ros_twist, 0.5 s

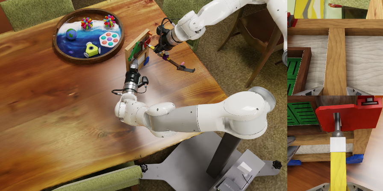R 546 28 185, 54 12 -83, 10 -99 -8, 12. L 609 111 110, 59 -80 3, 4 -1 -100, 18. Camera -33 693 1204, 36 -36 -86, -71 -70 0

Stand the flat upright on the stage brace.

right_twist: {linear: {x: 0.004, y: 0.001, z: -0.025}, angular: {x: -0.09, y: -0.44, z: -0.02}}
right_gripper: {position: 0.000}
left_twist: {linear: {x: -0.001, y: 0.001, z: 0.000}, angular: {x: 0.00, y: 0.00, z: 0.00}}
left_gripper: {position: 0.000}
